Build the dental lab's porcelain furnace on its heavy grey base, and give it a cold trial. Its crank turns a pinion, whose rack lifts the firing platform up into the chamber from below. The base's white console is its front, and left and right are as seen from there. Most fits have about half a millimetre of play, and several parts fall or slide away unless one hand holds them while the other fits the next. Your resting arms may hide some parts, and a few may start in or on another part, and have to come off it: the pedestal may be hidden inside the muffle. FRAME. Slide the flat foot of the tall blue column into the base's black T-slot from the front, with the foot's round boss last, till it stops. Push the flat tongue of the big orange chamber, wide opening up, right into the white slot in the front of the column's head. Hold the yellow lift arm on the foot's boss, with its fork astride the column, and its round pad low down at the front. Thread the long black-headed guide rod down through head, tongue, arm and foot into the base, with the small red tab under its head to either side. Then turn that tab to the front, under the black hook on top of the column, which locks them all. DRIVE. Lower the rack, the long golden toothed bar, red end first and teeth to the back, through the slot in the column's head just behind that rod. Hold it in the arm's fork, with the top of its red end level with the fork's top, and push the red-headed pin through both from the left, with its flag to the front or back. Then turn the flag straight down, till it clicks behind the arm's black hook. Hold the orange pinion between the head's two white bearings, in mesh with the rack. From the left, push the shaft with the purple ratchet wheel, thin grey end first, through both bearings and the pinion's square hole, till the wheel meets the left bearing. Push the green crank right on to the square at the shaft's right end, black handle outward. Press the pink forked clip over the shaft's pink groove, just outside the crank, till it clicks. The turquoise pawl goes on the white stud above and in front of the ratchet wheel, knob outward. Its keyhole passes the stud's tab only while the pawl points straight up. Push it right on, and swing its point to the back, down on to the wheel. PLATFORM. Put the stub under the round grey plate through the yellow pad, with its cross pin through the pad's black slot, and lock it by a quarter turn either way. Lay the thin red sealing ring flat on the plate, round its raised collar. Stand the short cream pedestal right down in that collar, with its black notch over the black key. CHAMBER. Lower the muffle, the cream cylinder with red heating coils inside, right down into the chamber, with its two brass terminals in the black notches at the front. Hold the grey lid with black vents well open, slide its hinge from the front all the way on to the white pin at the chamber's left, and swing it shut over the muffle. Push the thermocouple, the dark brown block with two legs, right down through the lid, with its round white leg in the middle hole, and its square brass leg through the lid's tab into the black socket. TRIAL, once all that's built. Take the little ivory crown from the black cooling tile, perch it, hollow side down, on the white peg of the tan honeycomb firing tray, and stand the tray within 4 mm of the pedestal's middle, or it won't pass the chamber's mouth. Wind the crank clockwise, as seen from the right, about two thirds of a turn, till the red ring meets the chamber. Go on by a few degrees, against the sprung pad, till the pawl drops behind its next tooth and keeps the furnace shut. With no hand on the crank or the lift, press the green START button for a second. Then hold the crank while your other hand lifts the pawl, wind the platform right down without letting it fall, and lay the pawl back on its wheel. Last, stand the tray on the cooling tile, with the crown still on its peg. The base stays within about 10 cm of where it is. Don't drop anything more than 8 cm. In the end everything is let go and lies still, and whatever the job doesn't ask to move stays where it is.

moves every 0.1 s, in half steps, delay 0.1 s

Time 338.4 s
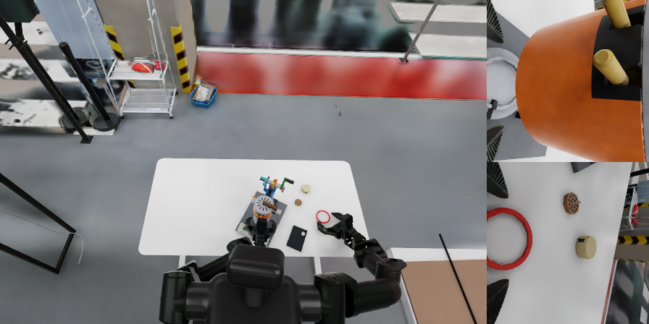C556 R615849399458550576587501549097e632755293 L533840394512550586599499487096e450792298

hold
hold
R500500500500500500460
R500500500500500500460
R500500500500500500460
